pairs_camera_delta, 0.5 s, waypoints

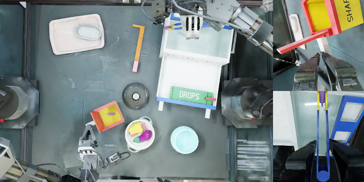R 181 -218 662, 19 5 98, 4 -100 4, 21. L -170 133 743, -3 -80 60, -3 60 80, 0. Camera 861, 3 -6 -100

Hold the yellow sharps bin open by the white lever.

R: position x=-122 y=+176 z=-5 rotation rx=-1.0 ry=+0.3 rz=-2.3 grip=-11 | L: position x=+0 y=+0 z=+0
